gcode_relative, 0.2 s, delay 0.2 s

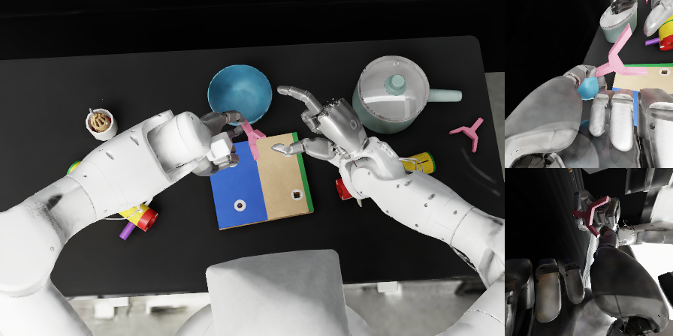R 498 -69 244, 33 92 -20, -85 19 -49, 95, tips -70 -37 198, -72 -152 197, -30 -76 98, -10 -80 92, 9 -86 81. L 512 7 206, 42 -86 -30, -38 13 -92, 9, tips -40 87 187, -42 104 189, -25 80 97, -5 82 91, 13 87 82. Camera 124 27 1283, 26 -3 -96, -11 -99 0

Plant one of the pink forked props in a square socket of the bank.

T1 G91 G1 X-12.5 Y4.8 Z2.3 A-3.1 B-4.7 C1.9 S95.0
T2 G91 G1 X0.0 Y0.0 Z0.0 A0.0 B0.0 C0.0 S1.2
